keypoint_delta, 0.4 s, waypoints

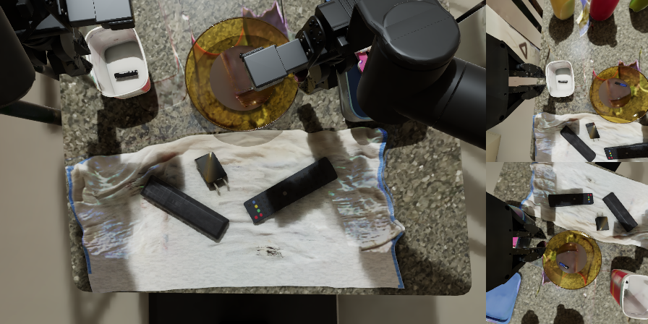R 99 758 180, -9 99 -5, -39 1 92, 23. L -258 717 194, 0 100 0, 17 0 -99, 19. Camera 857, 0 100 4, 100 0 0

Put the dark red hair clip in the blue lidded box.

R664481515499501518519500501 L631526495498503524508492533
